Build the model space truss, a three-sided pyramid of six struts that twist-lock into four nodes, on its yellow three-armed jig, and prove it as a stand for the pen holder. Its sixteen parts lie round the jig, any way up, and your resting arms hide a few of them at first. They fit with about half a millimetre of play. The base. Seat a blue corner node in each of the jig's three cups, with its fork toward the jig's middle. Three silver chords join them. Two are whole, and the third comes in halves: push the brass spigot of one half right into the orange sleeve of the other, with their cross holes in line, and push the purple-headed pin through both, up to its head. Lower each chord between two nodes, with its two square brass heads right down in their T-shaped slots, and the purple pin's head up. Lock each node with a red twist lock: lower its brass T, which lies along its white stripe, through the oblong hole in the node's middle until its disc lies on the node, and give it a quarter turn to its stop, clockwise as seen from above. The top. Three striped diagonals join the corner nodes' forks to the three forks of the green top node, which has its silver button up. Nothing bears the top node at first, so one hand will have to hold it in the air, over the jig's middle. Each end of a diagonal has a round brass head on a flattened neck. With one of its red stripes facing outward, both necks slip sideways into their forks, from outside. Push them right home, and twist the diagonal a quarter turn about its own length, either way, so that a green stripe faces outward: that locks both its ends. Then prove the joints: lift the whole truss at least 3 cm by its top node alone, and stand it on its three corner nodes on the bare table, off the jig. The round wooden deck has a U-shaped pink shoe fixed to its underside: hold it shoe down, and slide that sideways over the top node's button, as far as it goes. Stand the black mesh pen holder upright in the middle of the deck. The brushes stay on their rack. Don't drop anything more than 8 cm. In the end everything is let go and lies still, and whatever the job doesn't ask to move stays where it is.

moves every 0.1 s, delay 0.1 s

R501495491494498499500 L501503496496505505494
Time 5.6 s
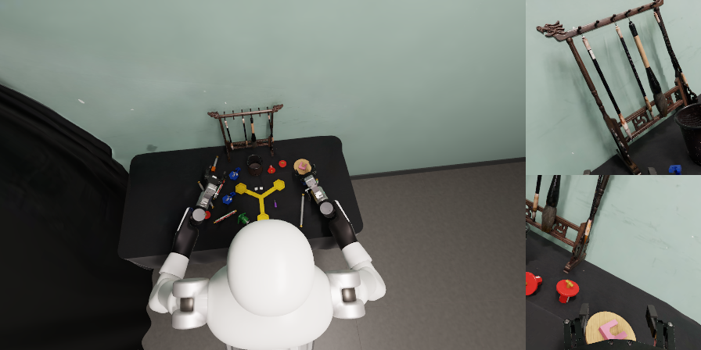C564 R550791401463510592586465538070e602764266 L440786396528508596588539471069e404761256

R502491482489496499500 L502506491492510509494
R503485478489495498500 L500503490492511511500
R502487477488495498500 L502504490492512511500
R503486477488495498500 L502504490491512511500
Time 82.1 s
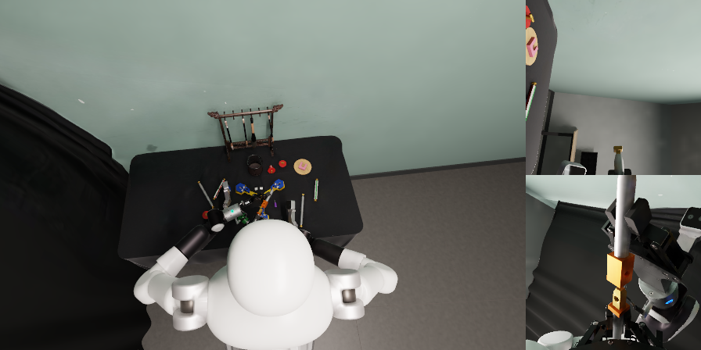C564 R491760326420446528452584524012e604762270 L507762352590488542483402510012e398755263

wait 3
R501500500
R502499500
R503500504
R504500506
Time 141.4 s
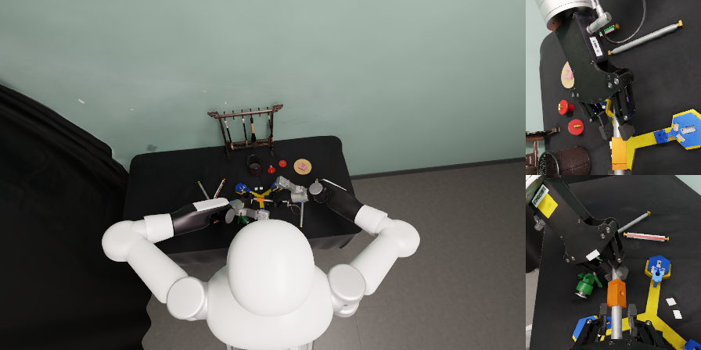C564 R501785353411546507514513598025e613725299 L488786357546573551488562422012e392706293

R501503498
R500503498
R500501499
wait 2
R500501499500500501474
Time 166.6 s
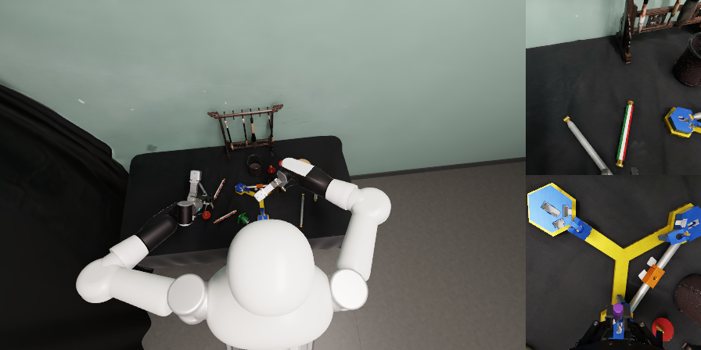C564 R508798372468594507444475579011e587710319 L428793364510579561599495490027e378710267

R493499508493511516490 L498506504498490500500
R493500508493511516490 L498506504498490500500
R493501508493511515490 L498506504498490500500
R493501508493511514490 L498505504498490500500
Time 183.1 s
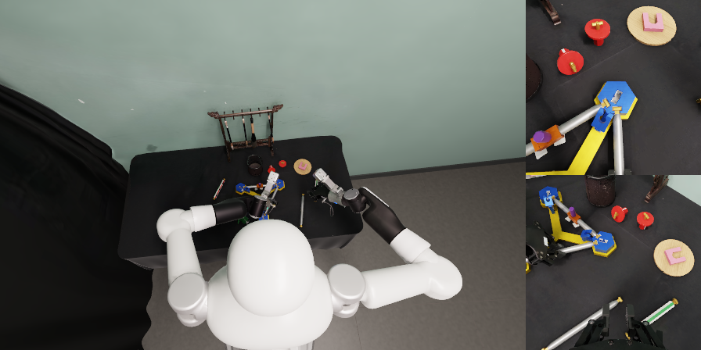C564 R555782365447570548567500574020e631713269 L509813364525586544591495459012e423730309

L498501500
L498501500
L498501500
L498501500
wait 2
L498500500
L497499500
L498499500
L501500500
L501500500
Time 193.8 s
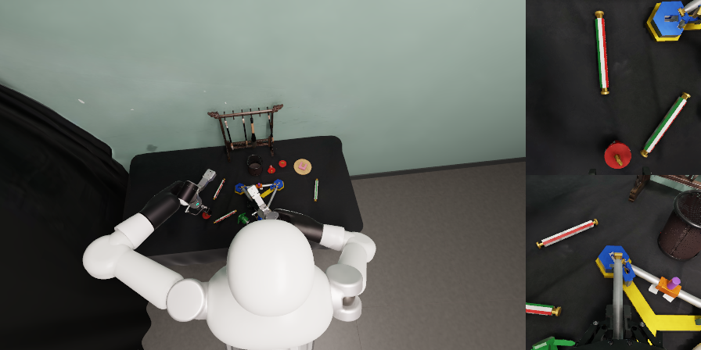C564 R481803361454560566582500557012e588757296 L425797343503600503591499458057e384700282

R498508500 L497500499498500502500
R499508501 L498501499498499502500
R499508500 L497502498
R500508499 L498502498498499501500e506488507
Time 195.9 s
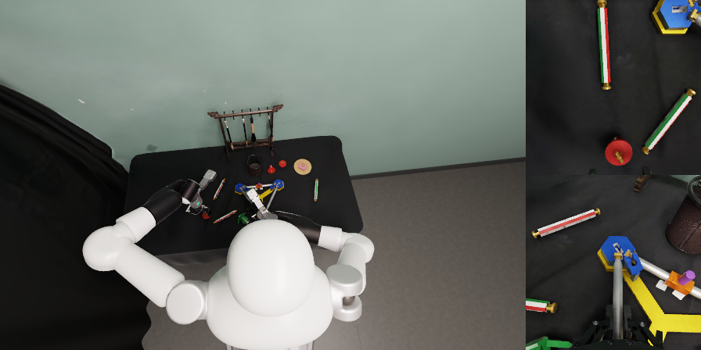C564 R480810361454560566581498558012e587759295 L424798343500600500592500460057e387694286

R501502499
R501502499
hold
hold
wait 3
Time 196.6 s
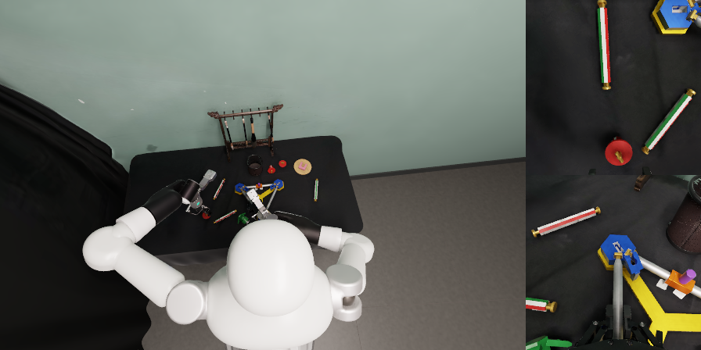C564 R481810361454560565581499558012e587759295 L424798343500600500592500460057e387694286

hold
R500502500
R500505500501500499490
R500506500
R499506499
R499504500
hold
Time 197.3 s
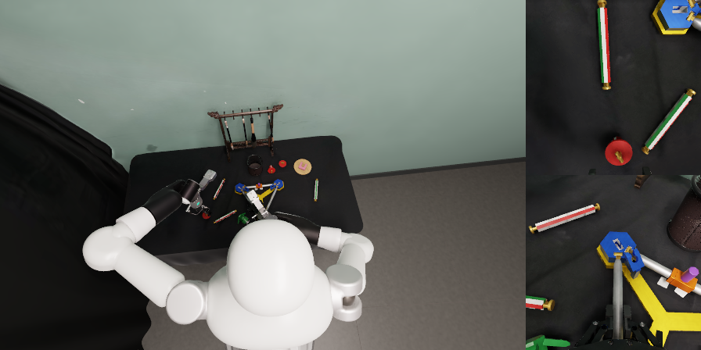C564 R481812361454560566581497558012e586759295 L424798343500600500592500460057e387694286

hold
hold
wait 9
R500502499500500500514 L500507500505500498500
R500502499500500500509 L501514500509500496500
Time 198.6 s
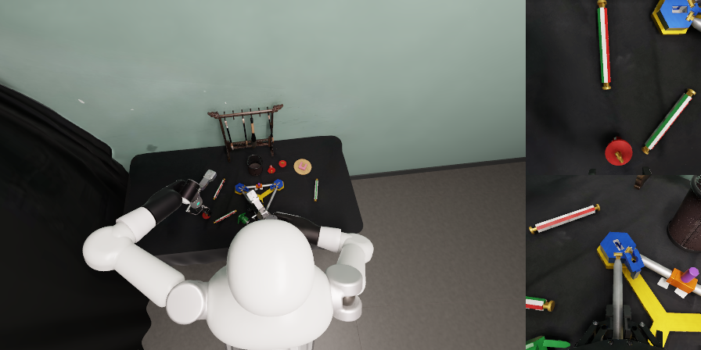C564 R481813361454560566581497558016e587759295 L424800344502600506591500460057e386695284

R503494495500500500506 L501518497507500496500
R505485494 L501517497504500498500
R505483493 L501514497503500498500
R503489496 L501508498
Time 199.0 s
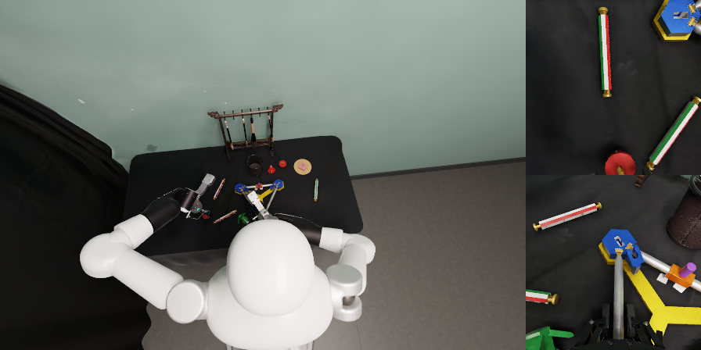C564 R482809358455560566581497559020e588759294 L425805344505599513591500460057e384698281

R502491498 L500507498
R503491497 L500507499
R503490497 L499507499
R502491497 L499506500
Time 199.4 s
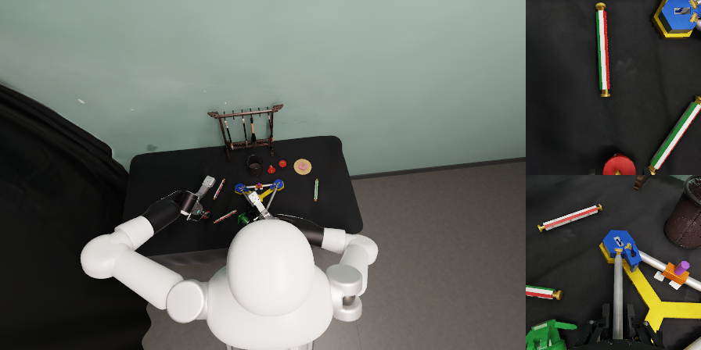C564 R483807356454560566581497559020e590758293 L425808343506599513592500460057e384699281

R502491498 L500506500
R502491498 L500506500
R503491498 L500506500
R502494499 L499503500
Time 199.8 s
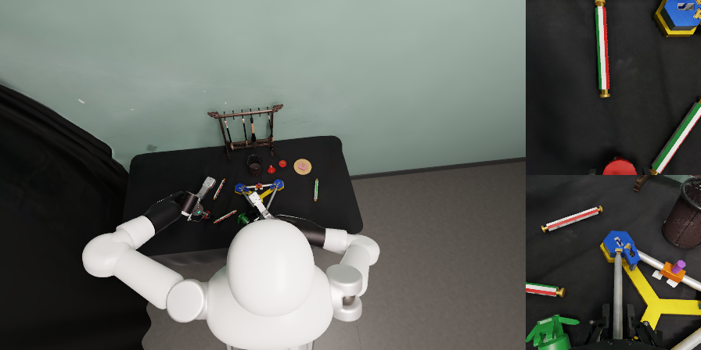C564 R484804355454560566581497559020e591758293 L425811343506599513592500460057e384700282

R500496501
R500497501
R500497501
R500497501
R500497501
R500497501
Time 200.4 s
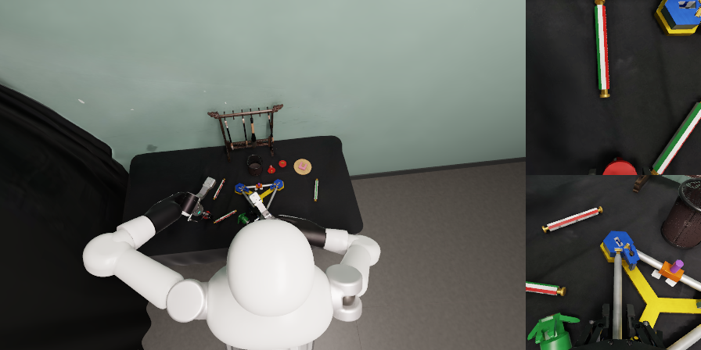C564 R484804355454560566581497558020e592757293 L425811343506599513591500460057e384700282

R500498501
hold
hold
hold
R502495501496499504512 L500500500500500500460
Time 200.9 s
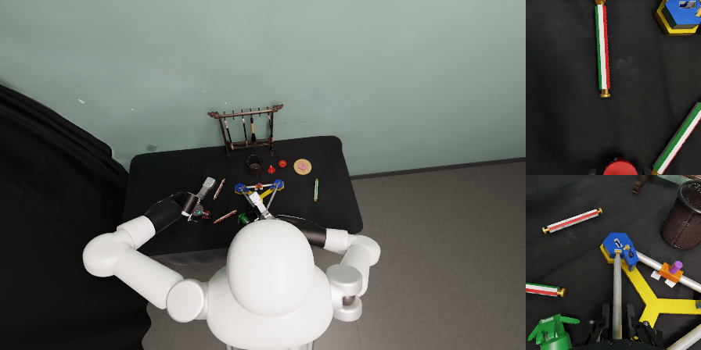C564 R484804355454560566581497558020e593757293 L425811343506599513591500460057e384700282

R505490500491497509512 L500500500500500500460
R508487503490497511508 L500500500500500500460
R509487504491497511500 L500500500500500500460
R507488503492497511500 L503485501501501499460
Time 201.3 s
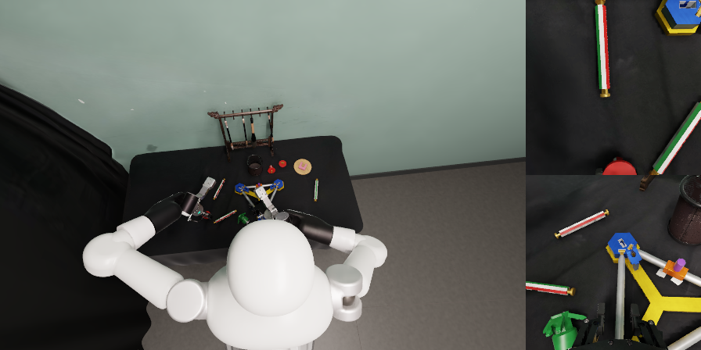C564 R486799355442561554577518561031e598754292 L425811343506599513591500460041e384700281

R507489503492498509500 L506471501503501498460
R506492502494498506500 L507471503503500497490
R507491503494498508500 L516480504508501493490
R507491502491497510500 L526485505513503489490
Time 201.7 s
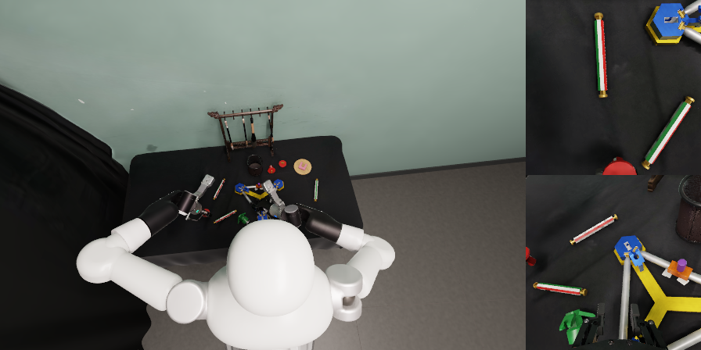C564 R487794354431558543569538561031e604750290 L429801344513597522591497458041e381699275

R510490504490498510500 L529488502513503487490
R509489504490498511500 L529489502513503487490
R509489504490497511500 L529490501513503487490
R509490504490497510500 L529490500513502487490
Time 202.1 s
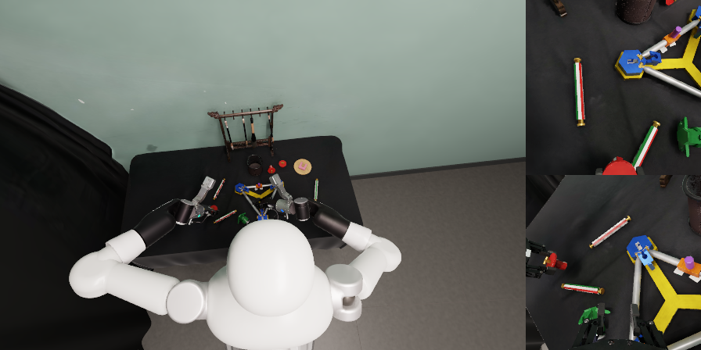C564 R490790354421552532560556558031e607747289 L440796347529588538588491453041e378701267

R509489504490497510500 L528490500513502488490
R508489504490497511500 L528491499512503488490
R508489504490498511500 L528491499512503487490
R508490504490498511500 L528492499512503487490e498511494
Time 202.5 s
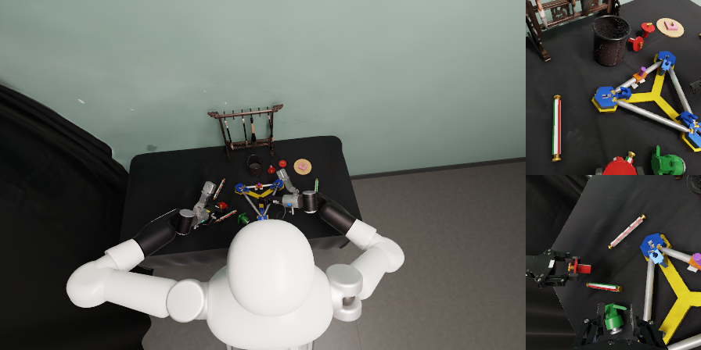C564 R493784355411541519545575549031e609746289 L453790349547569555583486446041e376704263

R508490503490497511500 L528493498512503488490
R508490503490497511500 L528492499512502488490
R507490503490497511500 L529492499512503488490
R507491503490497511500 L530493499512504488490
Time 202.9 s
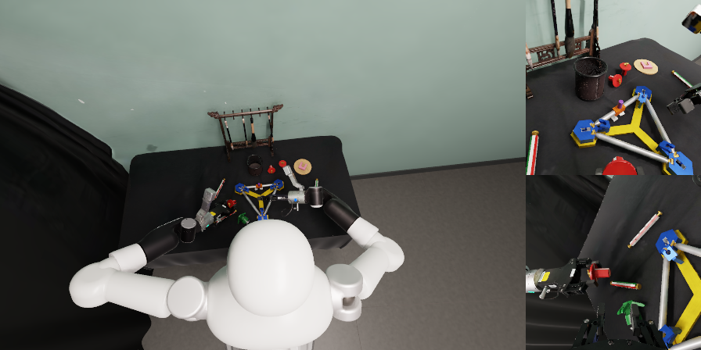C564 R496780355404528508529588538031e608746290 L464785350560546566578484440041e377708265

R506492504490497511500 L528494499512503488490
R506493503490497511500 L528494499512503488490
R506495503490497511500 L528495500512503488490
R506497502490497511500 L529494500512503488490
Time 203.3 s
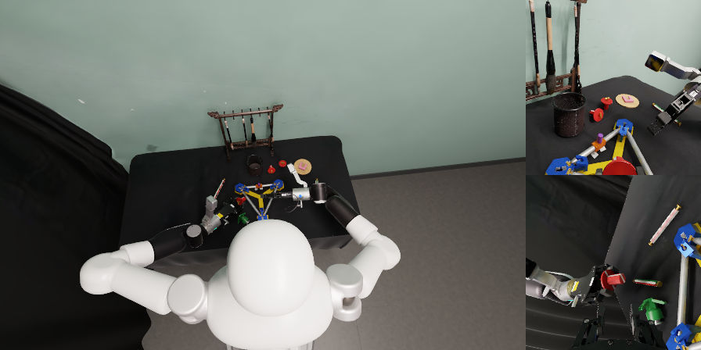C564 R498776356401512500512596525031e605747292 L475781352568521570573483434041e381714273

R505499502490497510500 L527494500511503489490
R504501501492498508500 L523495501509503490490
R503502501494498506500 L519496501508502492490
R502502500496499503500 L511498500504501496490e506513504
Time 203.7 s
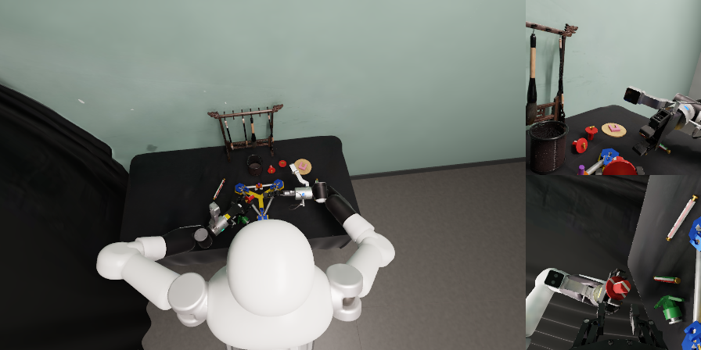C564 R500776356400501496501599515031e602749294 L483778352572503569569484429041e385721280

R501501501497499503500 L509498500503501497490e505511502
R502500501497499504500 L508496501504501496490
R501502501497499503500e497495508 L510497501504501496490
R501501500497499503500e498494508 L509497501504501496490
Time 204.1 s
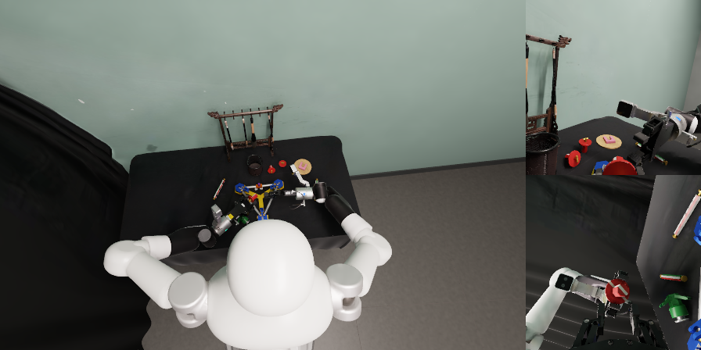C564 R501776356400496495495599511031e600749295 L486777353573495568567485427041e388725282

R502501501497499502500 L508497501503500496490
R502501501497499502500 L508497501503500497490
R501500500497499503500 L508497500503501496490
L506498501502501497490e503511497
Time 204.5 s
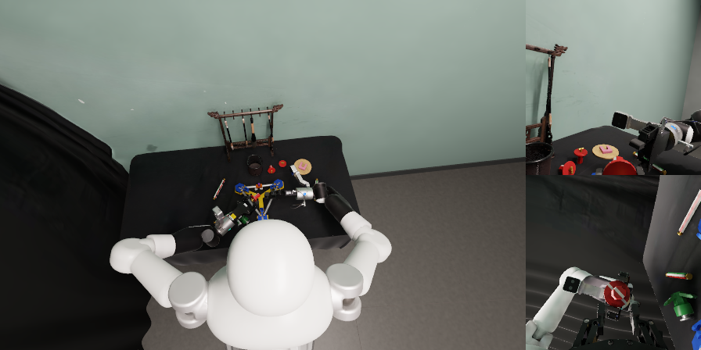C564 R502776356400492494492599507031e600748297 L489776353573489567566485426041e390728283

L503500500e500508495
Re500496504
Re500496504
hold
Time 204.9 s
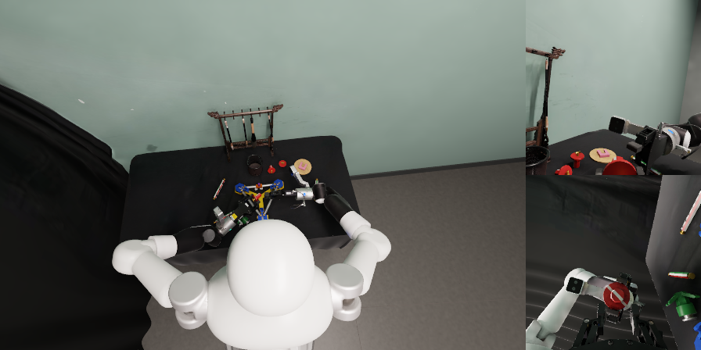C564 R501776356401492494492599506031e599748297 L490776353574489567565485426041e390730283

hold
hold
hold
R492500500
R486498500
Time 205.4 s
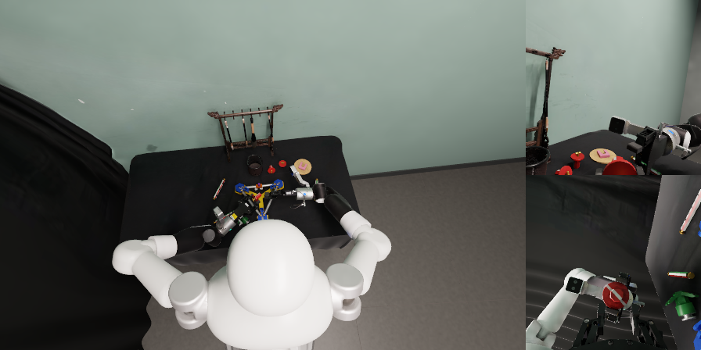C564 R500776356400492494492599506031e599748298 L490776353573488567565485426041e390730283

R483497498
R487497498
R490498498
R491499499
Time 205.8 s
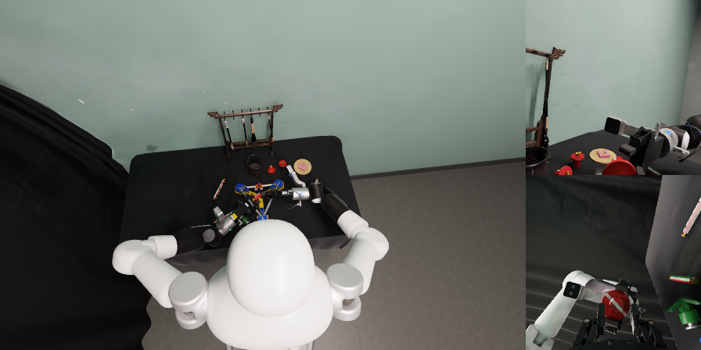C564 R496776356400492494492599506031e597748299 L490776353573488567565485426041e390730283

R491498499e496496506
R491498499e497495507
R491499498
R491499498
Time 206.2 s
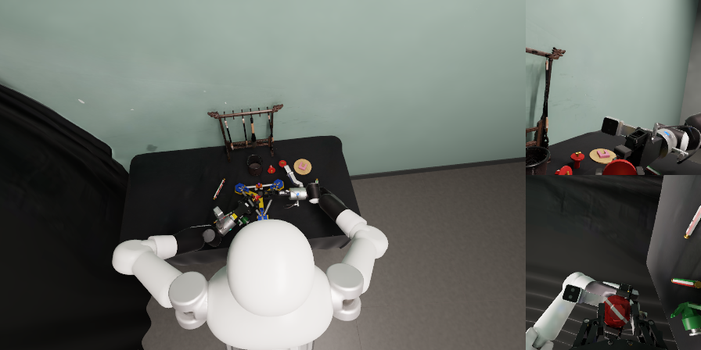C564 R493775356400492494492599506031e596747300 L490776353573488567565485426041e390730283

R494499498
R497499498
R498499499
R498499499
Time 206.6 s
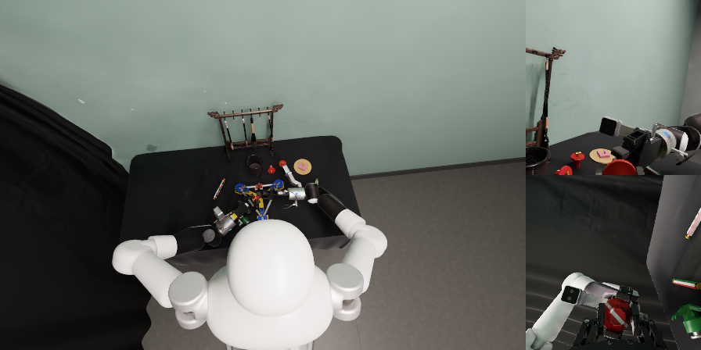C564 R492775356400492494492599506031e596747300 L490776353573488567565485426041e390730283

hold
R498500499
hold
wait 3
R500500500500500501468
